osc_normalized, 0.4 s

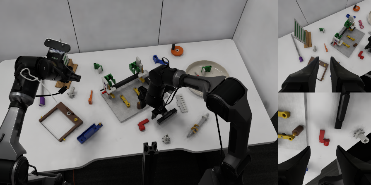R 266 -58 96, -5 16 -99, -82 -57 -5, 55. L 306 219 320, 55 -21 -81, -42 -90 -5, 22. Camera -291 43 1039, 57 -6 -82, -10 -99 0

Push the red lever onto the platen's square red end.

[-0.056, 0.095, -0.173, -0.067, 0.112, -0.151, -0.12, -0.292, 0.175, 0.002, -0.072, -0.088, 0.199, 0.58]
